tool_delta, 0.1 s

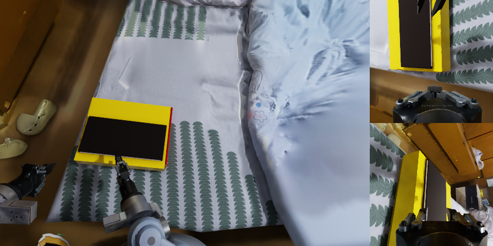R -158 740 160, -43 44 79, 3 -87 50, 38. L -335 688 124, 7 82 57, -10 57 -81, 0. Camera 873, 10 92 38, 99 -11 0

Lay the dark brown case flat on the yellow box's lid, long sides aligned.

R476514457501500501507 L500500500
